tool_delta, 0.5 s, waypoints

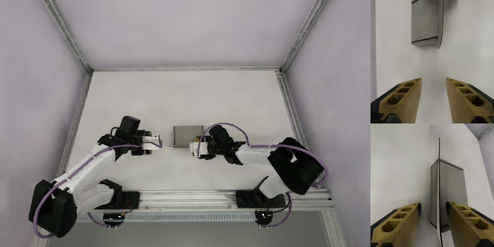R 53 904 387, -65 68 34, -5 -48 88, 44. L -158 846 381, 40 83 39, 3 41 -91, 43. Camera 955, 0 87 49, 100 0 0

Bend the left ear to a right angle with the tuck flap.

R478510469495474507501 L500500500500500500501
